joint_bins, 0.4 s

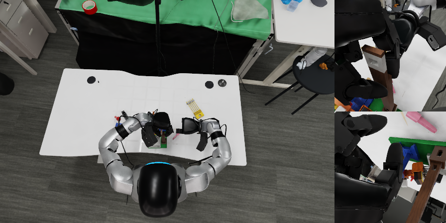R joints -38 -54 44 25 -88 -59 -56, 268 -126 85, 27 22 -94, -22 96 16, 27, tips 4 68 133, 2 103 128, -42 45 65. L joints -55 38 -52 -2 4 -20 -37, 218 -12 193, -25 -1 -97, 1 100 -1, 17, tips 15 -73 125, 14 -96 130, -36 -43 61. Camera -3 -33 1091, 36 0 -93, -2 -100 0

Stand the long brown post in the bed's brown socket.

128 128 128 128 128 128 128 86 128 128 128 128 128 128 128 128 128 132 126 125 133 134 123 133 0 128 128 128 128 128 128 128 128 128
